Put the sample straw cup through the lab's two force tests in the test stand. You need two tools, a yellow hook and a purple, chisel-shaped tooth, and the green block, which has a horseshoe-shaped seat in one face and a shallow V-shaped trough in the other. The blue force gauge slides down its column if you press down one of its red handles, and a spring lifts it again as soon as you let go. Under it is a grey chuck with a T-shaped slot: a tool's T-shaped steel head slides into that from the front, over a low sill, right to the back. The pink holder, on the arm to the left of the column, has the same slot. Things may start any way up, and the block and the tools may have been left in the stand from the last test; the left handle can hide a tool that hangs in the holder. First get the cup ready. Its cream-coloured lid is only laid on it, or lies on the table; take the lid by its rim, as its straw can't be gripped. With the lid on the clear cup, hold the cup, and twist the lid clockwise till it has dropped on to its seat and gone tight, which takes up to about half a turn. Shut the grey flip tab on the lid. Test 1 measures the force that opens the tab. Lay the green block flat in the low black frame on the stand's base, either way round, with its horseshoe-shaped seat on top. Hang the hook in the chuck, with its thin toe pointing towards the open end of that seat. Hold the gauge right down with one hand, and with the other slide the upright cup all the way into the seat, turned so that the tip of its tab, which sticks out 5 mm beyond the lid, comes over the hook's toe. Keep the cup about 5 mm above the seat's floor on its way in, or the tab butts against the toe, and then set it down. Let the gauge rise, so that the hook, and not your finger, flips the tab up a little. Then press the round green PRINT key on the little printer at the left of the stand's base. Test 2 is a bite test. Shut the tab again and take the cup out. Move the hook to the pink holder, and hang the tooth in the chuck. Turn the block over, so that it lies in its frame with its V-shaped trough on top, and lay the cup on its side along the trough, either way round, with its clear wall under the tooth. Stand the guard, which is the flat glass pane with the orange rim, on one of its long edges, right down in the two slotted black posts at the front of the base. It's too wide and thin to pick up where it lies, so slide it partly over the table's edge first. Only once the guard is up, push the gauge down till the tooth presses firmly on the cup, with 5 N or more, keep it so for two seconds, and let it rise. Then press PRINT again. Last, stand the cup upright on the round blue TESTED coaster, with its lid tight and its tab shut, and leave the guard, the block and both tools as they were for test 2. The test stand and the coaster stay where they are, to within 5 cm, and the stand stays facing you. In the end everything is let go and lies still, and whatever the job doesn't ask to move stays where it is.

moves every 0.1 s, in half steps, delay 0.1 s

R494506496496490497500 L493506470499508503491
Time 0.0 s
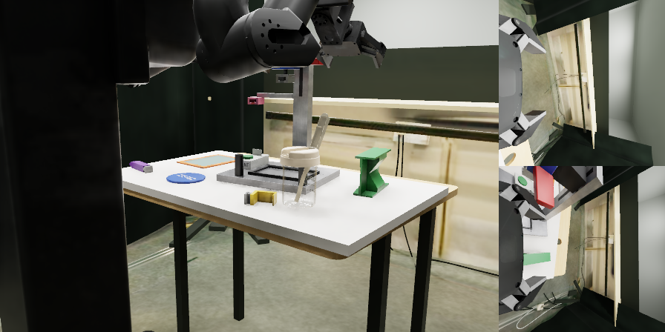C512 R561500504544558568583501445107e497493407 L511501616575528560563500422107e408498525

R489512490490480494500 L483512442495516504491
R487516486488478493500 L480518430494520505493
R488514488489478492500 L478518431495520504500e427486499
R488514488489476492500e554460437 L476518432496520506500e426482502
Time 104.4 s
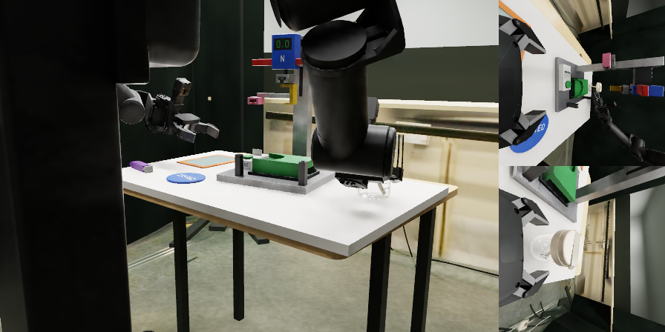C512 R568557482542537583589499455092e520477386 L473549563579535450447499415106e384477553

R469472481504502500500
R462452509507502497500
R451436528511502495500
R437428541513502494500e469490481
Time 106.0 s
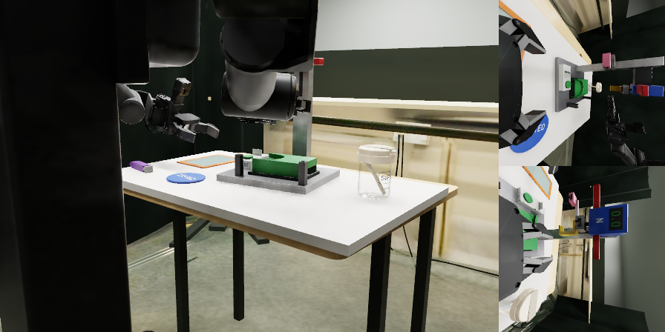C512 R529521505552517584585499448039e501477382 L473549563579535450447499415106e384477553

R472482520504500500500e471508509
R477484517e475506508
R481490511
R485490510
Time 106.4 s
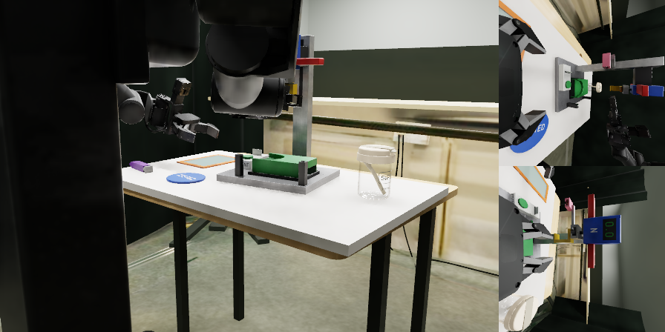C512 R524518508552515584585500447039e497478383 L473549563579535450447499415106e384477553

R486490509502500499500
R486490509
R486492509
R488492508502500499500
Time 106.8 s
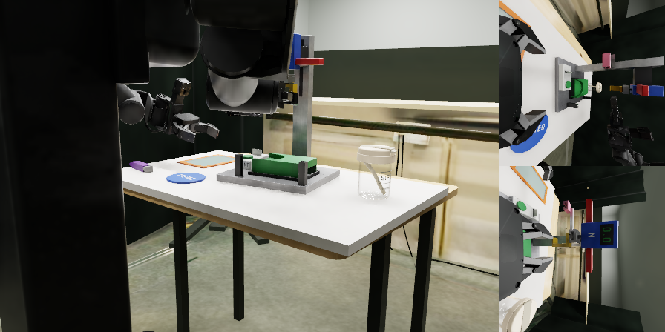C512 R522517510552514584585499447039e495479384 L473549563579535450447499415106e384477553

R490492507
R493496503
R494498501
R496498500
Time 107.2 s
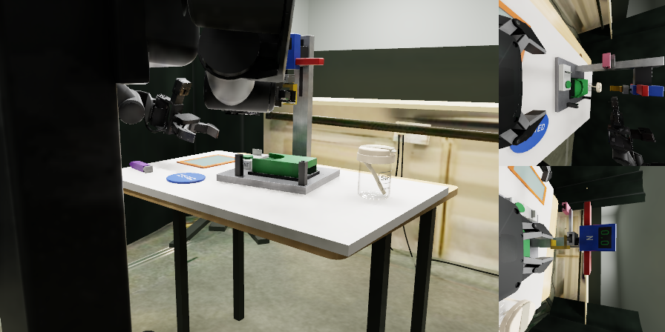C512 R521516511552513584585499447039e495480385 L473549563579535450447499415106e384477553

R496498500
R496498500
R496498500
R496498500
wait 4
R511498519
R520498533
R521496534
R520498528
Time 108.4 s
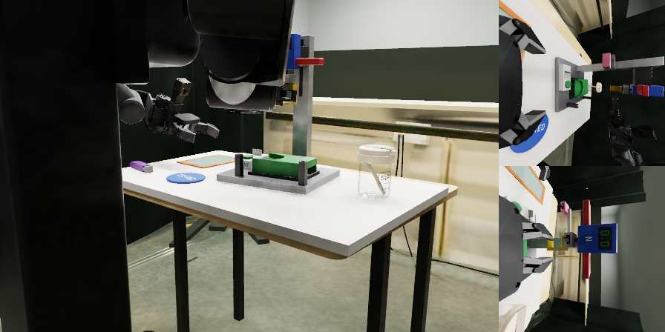C512 R523515515552513584585500447039e495482388 L473549563579535450447499415106e384477553

R517500523502498499500
R515500517
R513502514
R510502513
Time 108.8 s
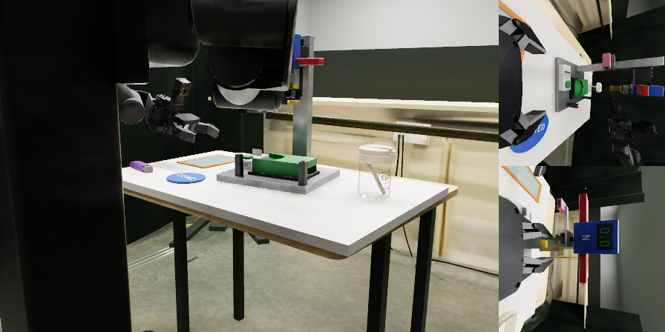C512 R525515519552512585585500448039e496484390 L473549563579535450447499415106e384477553

R510502513
R510502511
R508502507
R507502506500500500461
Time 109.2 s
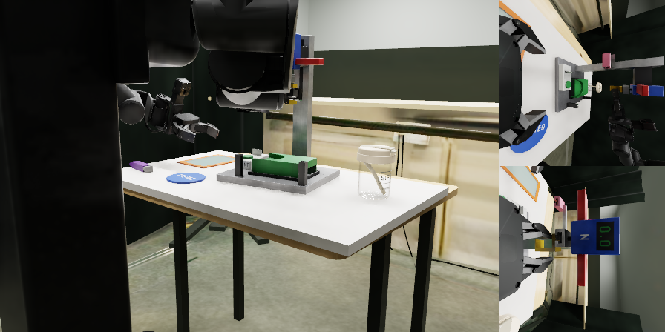C512 R526515521552512585585500448039e496485392 L473549563579535450447499415106e384477553

R507502506500500500461
R506504504498500501474
R502504504498500501492
R501504502498500501492
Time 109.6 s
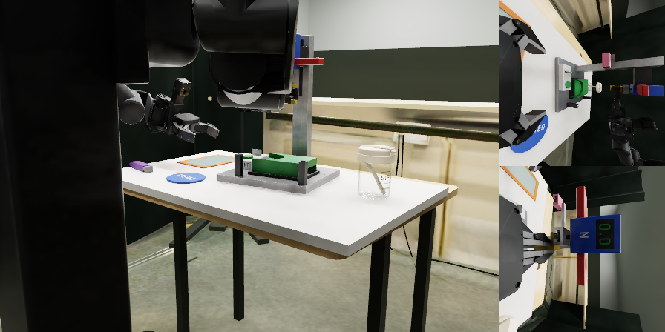C512 R527515522552512585585500448009e496486393 L473549563579535450447499415106e384477553

R501504502500500500492
R503504501
R503504501
R501504502
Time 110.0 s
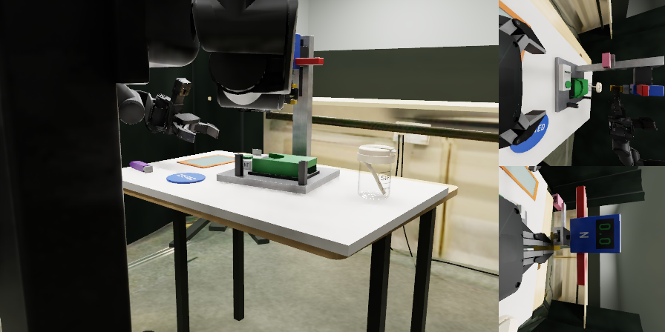C512 R527515522552512585585500448009e496486393 L473549563579535450447499415106e384477553

R501504502
R501504502
R501504502
R501504502
R501504502
R501504502
R501504502
R501504502
R501504502
R501504502
R501502502
R501498502
R495500489
R487500477
R479500470
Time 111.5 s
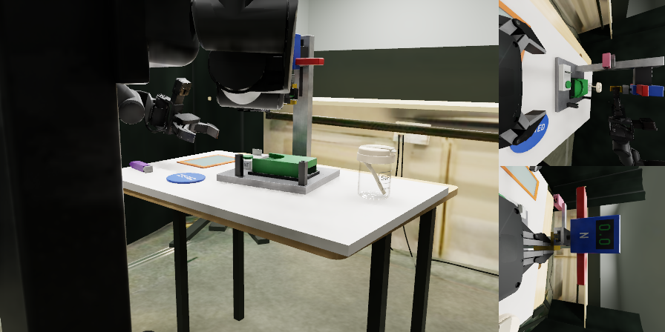C512 R527515520552512584585500447009e496485392 L473549563579535450447499415106e384477553

R477502466
R477502471
R477504475
R479506488
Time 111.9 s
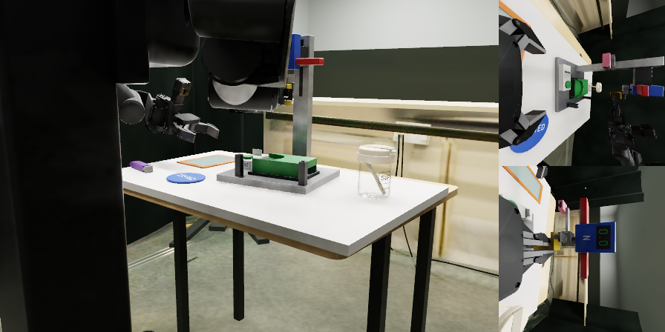C512 R522515514552512584585500448009e494482388 L473549563579535450447499415106e384477553

R481506498
R466514516
R450522530
R444524536
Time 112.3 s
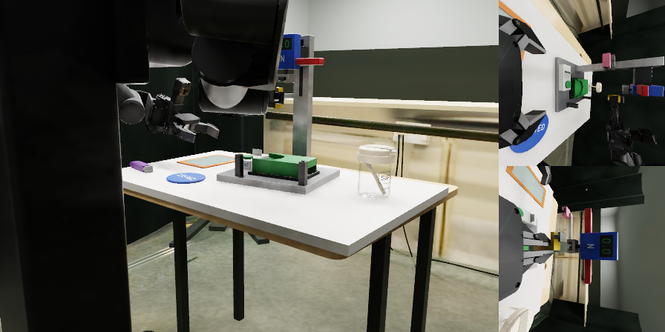C512 R515518516552513584585499448009e491483390 L473549563579535450447499415106e384477553

R453524545
R460524555
R462522560
R476514538e514524538
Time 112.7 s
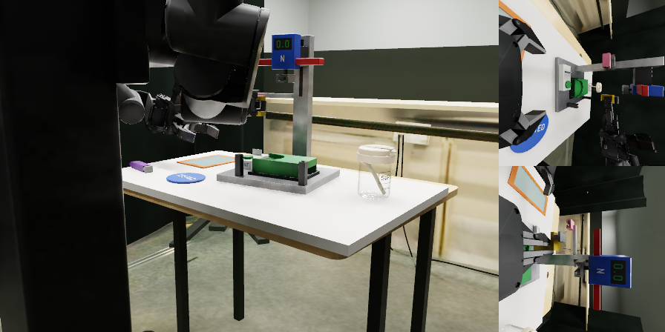C512 R507523525552512584585500448009e487488398 L473549563579535450447499415106e384477553

R487514542e526526541
R490520558
R487520570
R494512547
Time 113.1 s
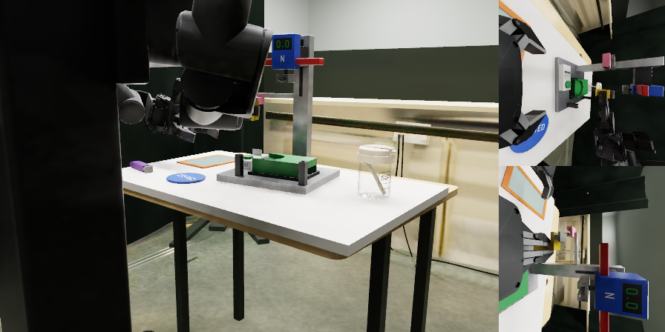C512 R504526535552512585585500448009e488493408 L473549563579535450447499415106e384477553

R497510541e531518543
R500514542e540518547
R499508545
R499508536
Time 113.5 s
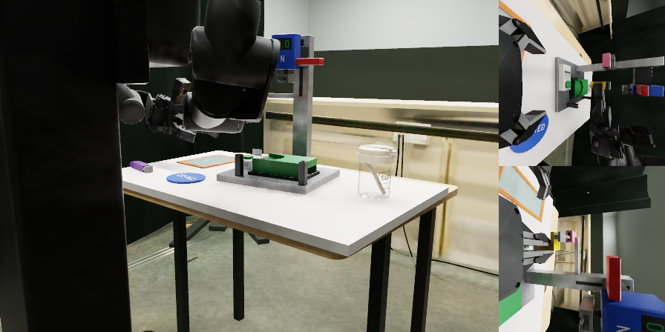C512 R503529543552512584585500447009e492496418 L473549563579535450447499415106e384477553

R499508525e526508532
R504504518e537508527
R507500519
R508502516
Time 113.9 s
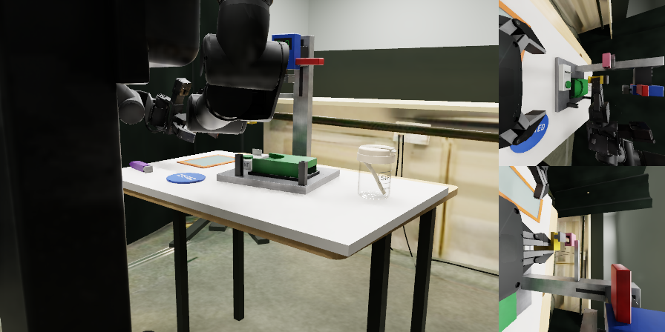C512 R503530549552512585585500448009e496498424 L473549563579535450447499415106e384477553

R508504512
R508502512e531504519
R510502513e536504520
R507500514
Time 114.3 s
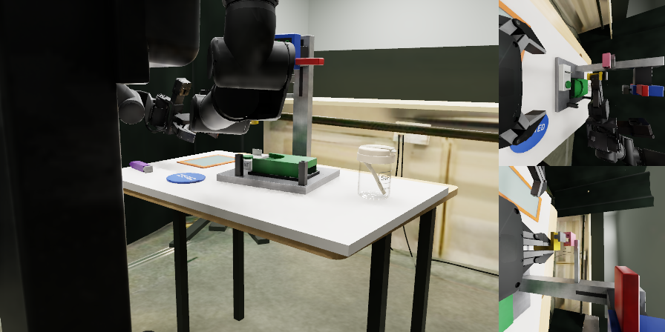C512 R504531551552513584585501447009e498498426 L473549563579535450447499415106e384477553

R503500507
hold
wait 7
R503500501498500501492
R505500502
